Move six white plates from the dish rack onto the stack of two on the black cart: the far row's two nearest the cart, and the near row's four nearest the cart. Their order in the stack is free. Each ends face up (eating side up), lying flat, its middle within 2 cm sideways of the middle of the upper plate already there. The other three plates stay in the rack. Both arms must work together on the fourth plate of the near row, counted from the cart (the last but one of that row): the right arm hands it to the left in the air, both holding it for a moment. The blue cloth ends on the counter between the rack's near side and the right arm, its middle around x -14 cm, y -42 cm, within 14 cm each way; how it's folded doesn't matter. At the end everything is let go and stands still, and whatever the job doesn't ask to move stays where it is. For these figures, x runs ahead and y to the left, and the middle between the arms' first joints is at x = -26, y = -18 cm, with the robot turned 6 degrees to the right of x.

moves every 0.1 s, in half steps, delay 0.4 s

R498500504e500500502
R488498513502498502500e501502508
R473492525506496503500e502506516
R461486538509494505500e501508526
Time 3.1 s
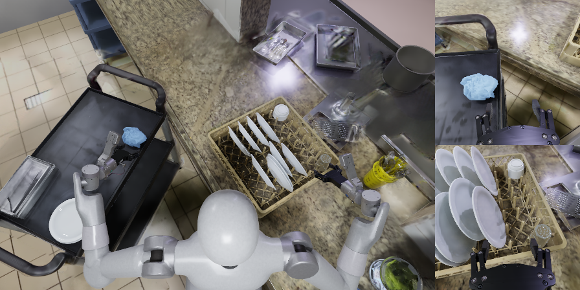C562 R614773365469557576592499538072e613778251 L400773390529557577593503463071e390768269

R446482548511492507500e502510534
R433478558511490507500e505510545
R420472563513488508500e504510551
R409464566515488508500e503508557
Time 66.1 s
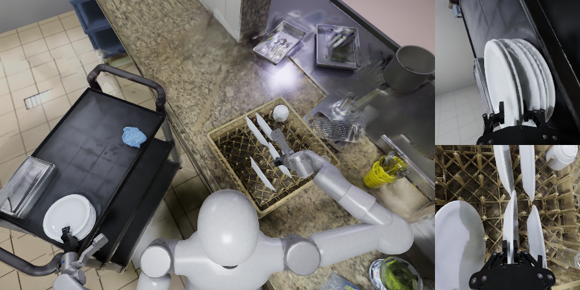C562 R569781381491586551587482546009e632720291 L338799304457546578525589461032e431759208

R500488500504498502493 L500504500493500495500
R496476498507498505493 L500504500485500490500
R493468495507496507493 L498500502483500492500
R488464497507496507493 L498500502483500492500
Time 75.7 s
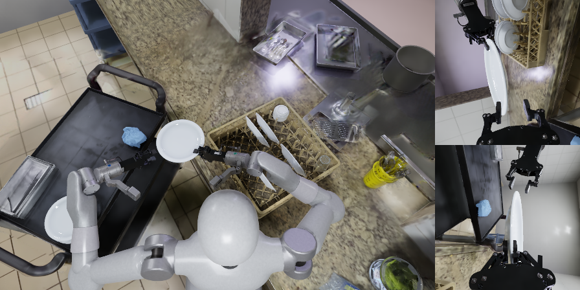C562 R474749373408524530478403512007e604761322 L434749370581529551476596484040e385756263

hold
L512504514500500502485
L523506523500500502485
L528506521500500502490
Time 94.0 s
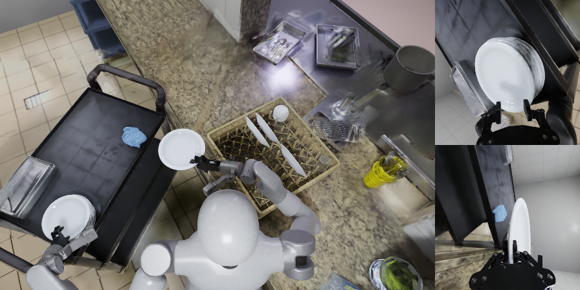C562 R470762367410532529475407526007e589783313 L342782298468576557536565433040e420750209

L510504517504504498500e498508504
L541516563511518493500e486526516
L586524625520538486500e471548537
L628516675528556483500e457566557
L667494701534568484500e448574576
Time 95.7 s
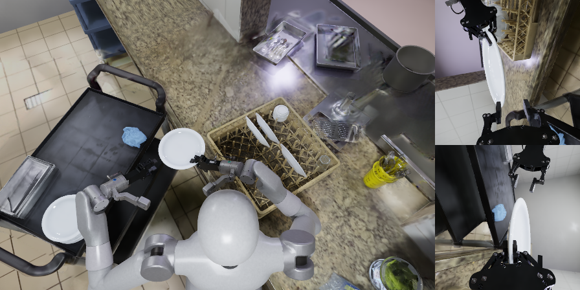C562 R470762367410532529475406526007e589783313 L434759364569535564475594475040e395771253

hold
hold
L521502513500502498485
L534506522500502496485
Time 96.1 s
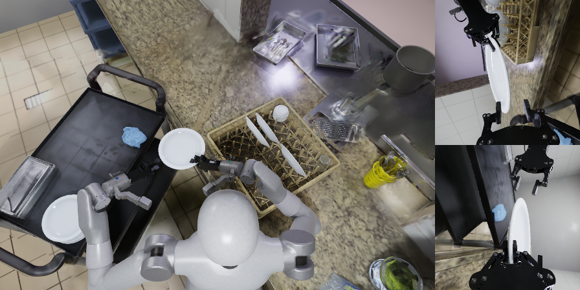C562 R470762367410532529475406526007e589783313 L435759364569535563475594476040e395771255

L536506522500502496490
L521502511
L515502510
L514506514
L516506514
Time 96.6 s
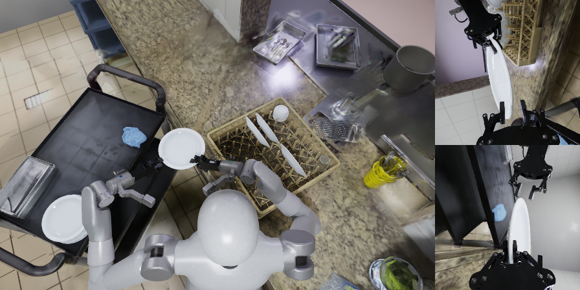C562 R470762367410532529475406526007e589783313 L440760368570533563477594476026e395772256

L515504510
L513504510
L511504509e493492505
L509504509e493492505
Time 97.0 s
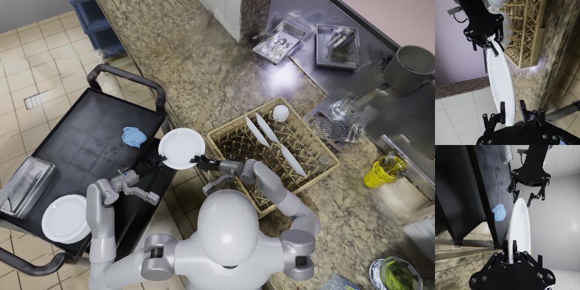C562 R470762367410532529475406526007e589783313 L443761370571533563477594476026e395772258

L509506507
L505504505
L502500502500500500475
L502500502500500500475
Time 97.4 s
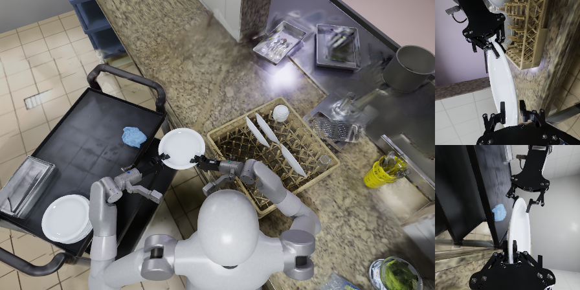C562 R470762367410532529475406526007e589783313 L445761372571533563477594477026e394772260

L502500502500500500486
L502496500500500500493
L500496500500500498493
L500496500500500498493
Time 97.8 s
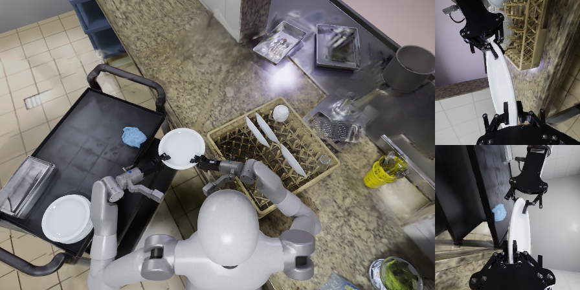C562 R470762368410531529476406525007e589783313 L446762372571534562476594476009e394772260

L500496500
hold
hold
hold
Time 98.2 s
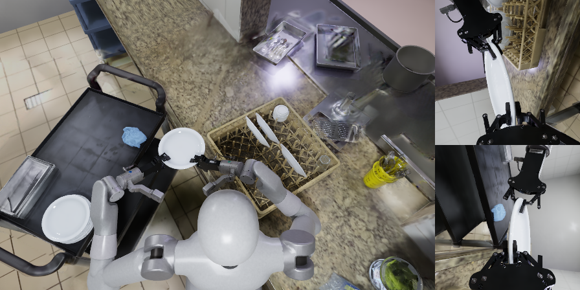C562 R470762368410531530476406525007e588783313 L446762372571534562477594476009e394772260

R500502500498500500540
R500502500498500500540
R502502500500500500540
R502500500500500500530
R502500502500500500517
R500500502500500500508
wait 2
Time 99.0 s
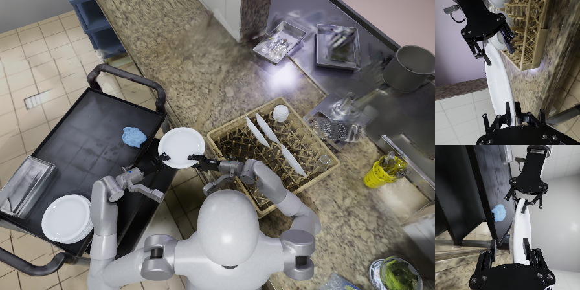C562 R470762367410532529476406526058e588783313 L446761372571533562477594476008e394772260

hold
hold
hold
hold
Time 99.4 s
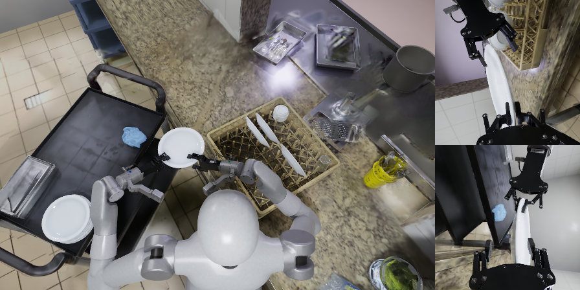C562 R470762368410531529476406526063e590782314 L446762372571533562477594476008e394772260

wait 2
R502500500e505494505
R508498503500500496500e522476515
R519500510503502492500e545450526
R533496524505506491500e567424532
R555498541504514486500e583402528
R581496562504522486500e591384517
R609488584506530487500e595372497
R639476603505542489500e594368475
